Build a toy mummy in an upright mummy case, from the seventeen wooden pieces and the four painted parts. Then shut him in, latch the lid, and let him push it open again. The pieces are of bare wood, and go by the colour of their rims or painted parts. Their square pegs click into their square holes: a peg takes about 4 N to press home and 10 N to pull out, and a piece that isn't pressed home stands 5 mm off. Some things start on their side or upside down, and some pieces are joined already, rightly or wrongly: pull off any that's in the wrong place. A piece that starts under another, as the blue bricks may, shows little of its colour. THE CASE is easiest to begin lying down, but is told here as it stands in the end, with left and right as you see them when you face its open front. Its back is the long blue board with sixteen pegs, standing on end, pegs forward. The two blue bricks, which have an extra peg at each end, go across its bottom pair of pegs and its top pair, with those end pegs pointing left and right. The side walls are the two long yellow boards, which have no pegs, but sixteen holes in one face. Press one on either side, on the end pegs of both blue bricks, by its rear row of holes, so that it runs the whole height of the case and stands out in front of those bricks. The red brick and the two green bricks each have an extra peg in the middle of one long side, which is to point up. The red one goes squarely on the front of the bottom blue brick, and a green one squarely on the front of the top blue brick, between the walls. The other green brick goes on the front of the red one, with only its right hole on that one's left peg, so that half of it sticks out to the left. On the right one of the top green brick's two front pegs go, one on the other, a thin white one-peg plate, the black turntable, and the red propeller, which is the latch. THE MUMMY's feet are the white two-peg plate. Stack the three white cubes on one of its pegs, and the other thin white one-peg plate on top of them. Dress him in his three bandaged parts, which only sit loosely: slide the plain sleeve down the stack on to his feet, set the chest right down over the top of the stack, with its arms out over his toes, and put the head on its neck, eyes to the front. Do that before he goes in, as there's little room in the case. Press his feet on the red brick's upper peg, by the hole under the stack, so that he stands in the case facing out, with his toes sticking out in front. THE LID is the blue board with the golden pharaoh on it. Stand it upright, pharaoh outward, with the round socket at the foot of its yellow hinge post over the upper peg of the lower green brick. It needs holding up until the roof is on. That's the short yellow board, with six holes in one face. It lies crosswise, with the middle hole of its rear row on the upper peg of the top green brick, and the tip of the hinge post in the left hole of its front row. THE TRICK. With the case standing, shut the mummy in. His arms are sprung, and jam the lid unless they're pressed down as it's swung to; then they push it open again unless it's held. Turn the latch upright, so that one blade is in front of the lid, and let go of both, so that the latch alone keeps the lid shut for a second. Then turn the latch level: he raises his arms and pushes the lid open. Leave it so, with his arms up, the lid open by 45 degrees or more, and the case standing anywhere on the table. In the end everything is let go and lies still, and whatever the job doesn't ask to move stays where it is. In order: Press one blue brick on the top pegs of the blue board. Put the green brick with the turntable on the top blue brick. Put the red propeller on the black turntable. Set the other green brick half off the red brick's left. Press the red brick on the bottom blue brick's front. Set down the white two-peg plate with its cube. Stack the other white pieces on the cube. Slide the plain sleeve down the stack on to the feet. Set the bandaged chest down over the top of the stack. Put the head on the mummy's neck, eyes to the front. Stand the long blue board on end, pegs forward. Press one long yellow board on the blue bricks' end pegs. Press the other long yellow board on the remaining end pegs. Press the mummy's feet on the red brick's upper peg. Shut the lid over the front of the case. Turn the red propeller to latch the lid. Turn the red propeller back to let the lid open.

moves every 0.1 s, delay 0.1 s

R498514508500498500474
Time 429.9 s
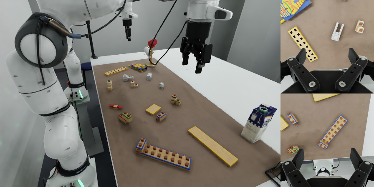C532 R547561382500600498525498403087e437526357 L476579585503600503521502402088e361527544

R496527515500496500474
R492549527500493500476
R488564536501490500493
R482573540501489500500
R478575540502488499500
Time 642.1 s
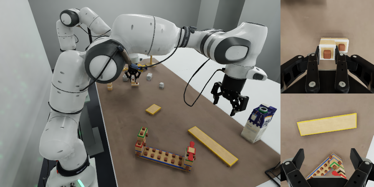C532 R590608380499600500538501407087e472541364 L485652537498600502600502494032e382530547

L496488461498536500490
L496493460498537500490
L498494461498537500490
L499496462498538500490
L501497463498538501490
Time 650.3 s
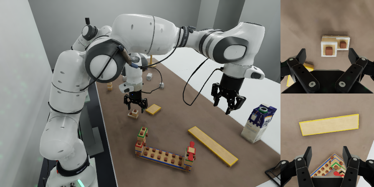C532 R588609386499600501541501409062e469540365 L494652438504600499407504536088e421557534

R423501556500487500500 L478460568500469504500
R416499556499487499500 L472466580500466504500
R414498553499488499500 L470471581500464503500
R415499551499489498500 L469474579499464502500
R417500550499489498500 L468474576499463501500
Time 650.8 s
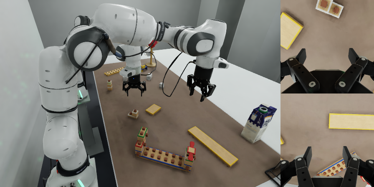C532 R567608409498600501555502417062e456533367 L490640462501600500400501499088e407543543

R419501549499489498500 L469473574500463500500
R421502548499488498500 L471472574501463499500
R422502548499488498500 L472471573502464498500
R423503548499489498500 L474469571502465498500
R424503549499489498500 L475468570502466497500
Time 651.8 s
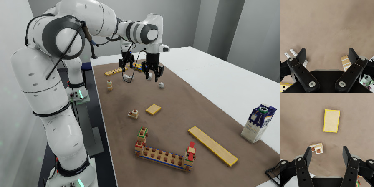C532 R511607458499600499582501442062e434527368 L475619528502600504448504415088e357530526

R428504550501490499500 L476473554496466500500
R429505552501489500500 L476473553496466501500
R431506553500489500500 L477473553495467501500
R433508556500489500500 L479473553495467500500
R436510560500489500500 L480473554496467500500
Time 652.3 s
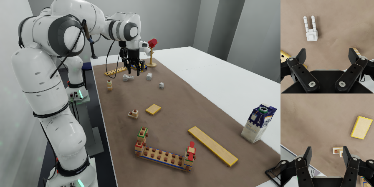C532 R483608478499600500590501457062e432528373 L466609557501600504493504400088e351532521

R438514562500489500500 L481473554496467500500
R440517562500489500500 L482472555497467501500
R441523562499489500500 L487474544497473501500
R441527562499490500500 L491478533498479502500
R443535561500490500500 L497485514498489502500
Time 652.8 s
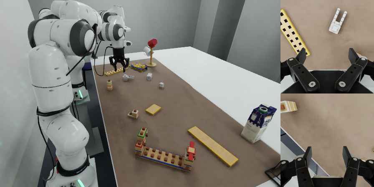C532 R459614500499600500596501472062e436532385 L459600581503600503536501407088e353532520

R444542559500490500500 L501490501498496503500
R450553553500491500500 L504494493498501503500
R454562549500492500500 L504495491498502503500
R464556539500494500500 L505496491498503503500
R473546531500496501500 L504496491498503503500
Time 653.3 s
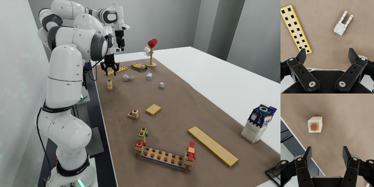C532 R440633519500600499599500485062e440541401 L458599583502600502541501409088e354532520

R485525519 L505497492498503503500
R494508511 L506499494498502502500
R498498505 L506501496
R499494502 L505503499
R498495500 L503503500
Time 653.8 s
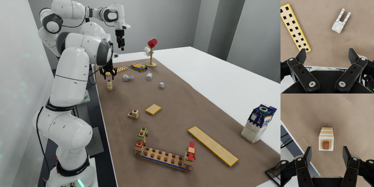C532 R437640524498600499599502487062e441547408 L459598581500600501539501408088e355531521

R498497499
R497498498
R498498498
R499498498 L498498500
R500499497 L498498500
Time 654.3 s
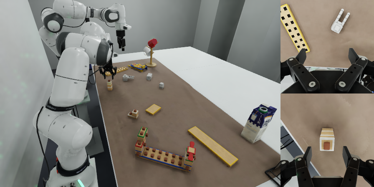C532 R436640525499600500599501487062e441547408 L460598581500600500539500408088e356531523

R501499497 L498499500
R501499497 L498499500
R501499497 L498499500
R501500497 L498499500
R501500497 L498499500
R501501497 L498499500
R501501498 L498499500
R501501498 L498499500
R501501498 L498499500
L498500500
L498501499
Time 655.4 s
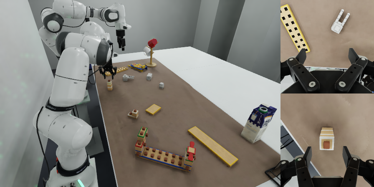C532 R436640524499600499599501486062e441547408 L460598581500600501539500408088e355531522

L498502499
L498502499
L499502500
L499502500
hold
hold
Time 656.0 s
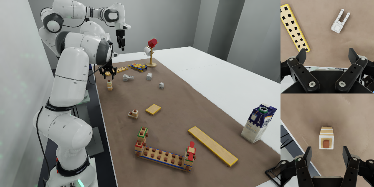C532 R436640524499600499599501486062e441547407 L459598581500600500539501408088e355531522

hold
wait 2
R499511501
R499520502
R499525502
R500521503
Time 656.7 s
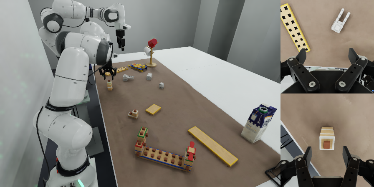C532 R436642523499600499599501487062e441547408 L459598581500600501539501408088e355531522

R501520504
R502519505500502500500
R502518506
R502518506
R503517506
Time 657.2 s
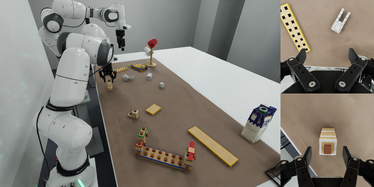C532 R435647523499600499599501486062e442548408 L459598581500600501539501408088e355531522

R503516506
R503516506
R502515506
R502512506
R502509506
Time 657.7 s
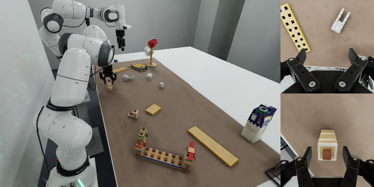C532 R435651523498600499599502486062e442549409 L459598581500600501539501408088e355531522

R502507506
R502506506
R501506506
R500504505
R499502505
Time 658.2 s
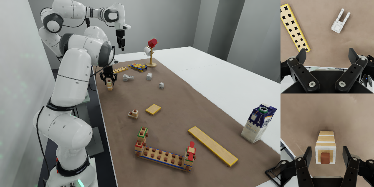C532 R436653523499600499599501485062e443550410 L459598581500600501539501408088e355531522

R499499505
R500498504
R500498502
hold
hold
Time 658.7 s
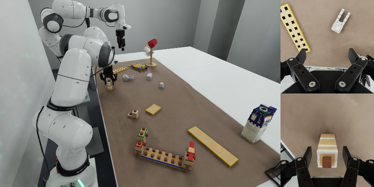C532 R436653524499600500599501485062e442550411 L459598581500600501539501408088e355531522

hold
hold
hold
hold
R500499499500500500460
R500499500500500500460
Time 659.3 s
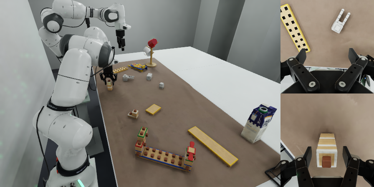C532 R436653524499600499599501485060e442550411 L459598581500600501539501408088e355531522

R500500500500500500460
R500500500500500500460
R500500500500500500468
R500500500500500500468
R500500500500500500468
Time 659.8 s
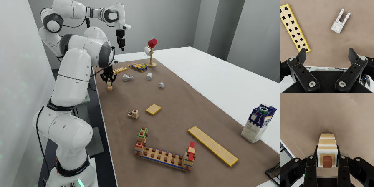C532 R436653524499600499599501485032e442550411 L459598581500600501539501408088e355531522

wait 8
R501485499
R502470497
R514465477500502500490
R525464455501503500490
R535471434500504501490
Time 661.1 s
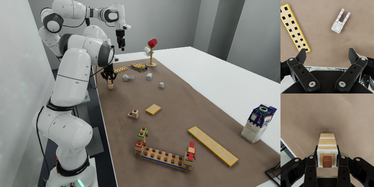C532 R440647523501600500599499483032e442547407 L459598581500600501539501408088e355531522

R541477417500504502490
R542483411501504502490
R541486409502504501490
R539488410502505501490
R538488411502505500490
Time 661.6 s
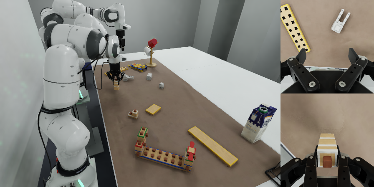C532 R457639498499600498597500476032e438534388 L459598581500600501539501408088e355531522

R540488412502505500490
R541488414503505500490
R541488415503505500490
R540488416504506500490
R539488418504506500490
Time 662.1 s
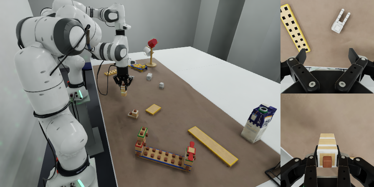C532 R474635469500600496595499469032e428527370 L459598581500600501539501408088e355531522

R538488418504506501490
R537489419504505501490
R536489419504505501490
R522503439504504501490
R509516459504502501490
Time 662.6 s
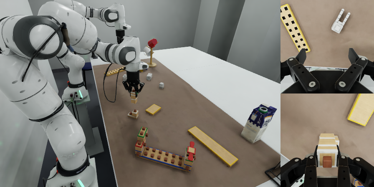C532 R492631442500600497592498462032e420526359 L459598581500600501539501408088e355531522

R497518478504500501490
R494514489504500501490
R494507493504500501490
R496502495504500501490
R496501496504499501490
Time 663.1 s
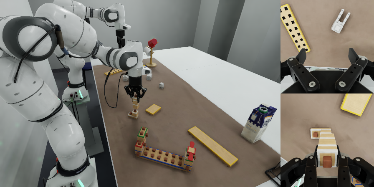C532 R492635438500600496592498461032e419526356 L459598581500600501539501408088e355531522

R496501496504499501490
R497501495504500501490
R498500494
R498499495
R499498498
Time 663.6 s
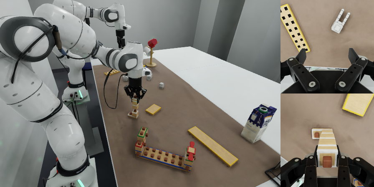C532 R492636437499600500592501461032e417526355 L459598581500600501539501408088e355531522

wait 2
R500501502
R500501502
R500501502
R500501502
R500501502
R500501502
R500501502
R500501502
R500501502
R500501502
R500501502
R500501502
hold
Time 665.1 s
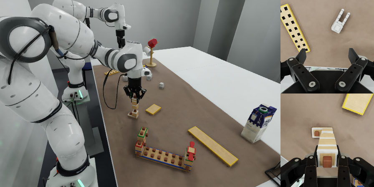C532 R491635436499600500592501461032e416526354 L459598581500600501539501408088e355531522

R501500502
R501499502
R501499502
R501499501
hold
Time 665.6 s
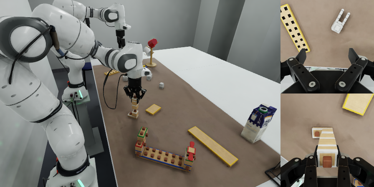C532 R491635437499600500592501461032e417526355 L459598581500600501539501408088e355531522

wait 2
R499503499499501500490
R499506498499503500490
R499506498499503500490
R499507498499503499490
R500508498500503499490
R500509498500503499490
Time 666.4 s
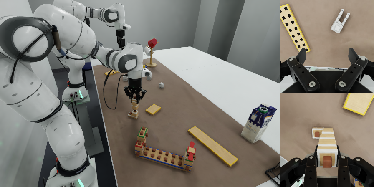C532 R491637437498600500592502461032e417526356 L459598581500600501539501408088e355531522

R499511497500503499490
R499511497500503499490
R498509496500503499490
R498506496500503498490
R498505495499503498490
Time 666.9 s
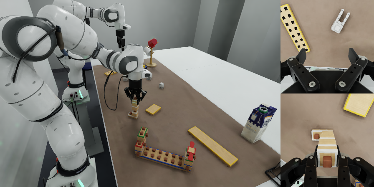C532 R492639437498600500592502461032e419526356 L459598581500600501539500408088e355531522

R498505495499503498490
R498505495499503498490
R498505495
R498505495
R498505494
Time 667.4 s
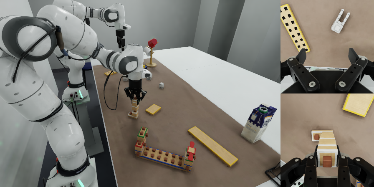C532 R492639438498600500591502459032e418526356 L459598581500600501539500408088e355531522

R498505494
R498501494
R498496494
R498496494
R498497494
R498497494
R498497494
R498497494
R498497494
R498497493
R499497493
R500497493
R501497494
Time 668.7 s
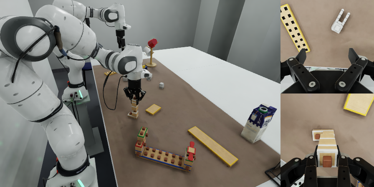C532 R491638437499600500591501458032e418526356 L459598581500600501539500408088e355531522

R502497496
R503498498
R502499500
hold
hold
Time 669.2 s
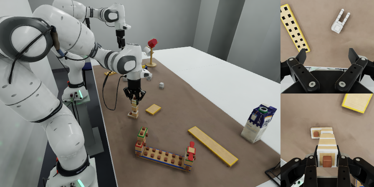C532 R491638436500600499591500458032e416526355 L459598581500600501539500408088e355531522

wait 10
R501503502
R502506503
R502509503
R502508503
R503507504
R503505504
R503505504
R503505504
R503505504
R503505503
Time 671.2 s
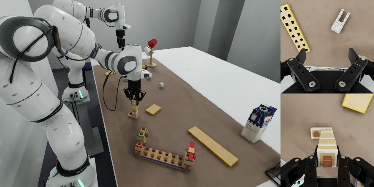C532 R491639436500600499591500459032e417526356 L459598581500600501539500408088e355531522

R502504502
R501502501
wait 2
R499506499
R497512498500500501490
R496516496
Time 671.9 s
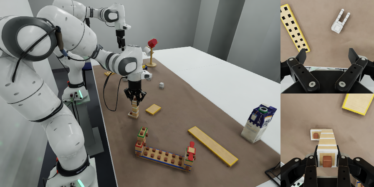C532 R492640437500600499591500459032e418526357 L459598581500600501539500408088e355531522

R495520494499500502490
R494521493
R493521493498500503490
R494521492499498504490
R495521492500496506490
R494521493497496505490
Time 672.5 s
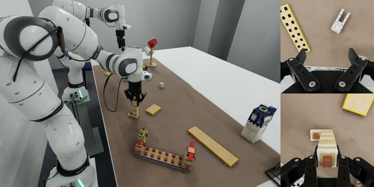C532 R492641437499600499591500459032e419526357 L459598581500600501539500408088e355531522

R494521494495496504490
R492521494496501502490
R491521493497505499490
R492521492500505500490
R492521491503504502490
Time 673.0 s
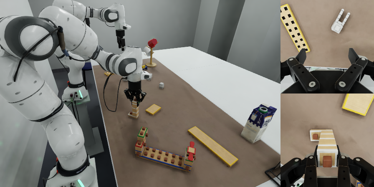C532 R492641437501600499590498457032e419526357 L459598581500600501539500408088e355531522

R493519491501500503490
R493517491499498504490
R494509492499498504490
R496502494500498503490
R496500495500498503490
R497499495501498502490
R497499495501498502490
R497499495501498502490
R497499495501498502490
R497499495501498502490
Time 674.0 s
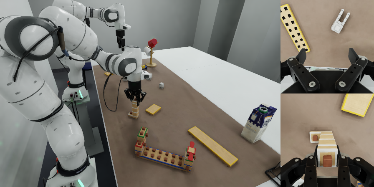C532 R492641438501600499590498457032e419526357 L459598581500600501539500408088e355531522

R497499495500498502490
R497499495
R496499495
R496499496
R495499497
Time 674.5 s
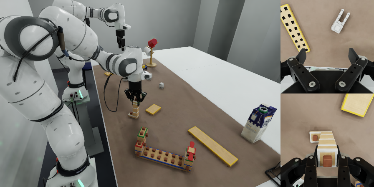C532 R492641437501600499591499459032e419526357 L459598581500600501539500408088e355531522

R495499498
R495499499
R496499500
R496499501
R497499502
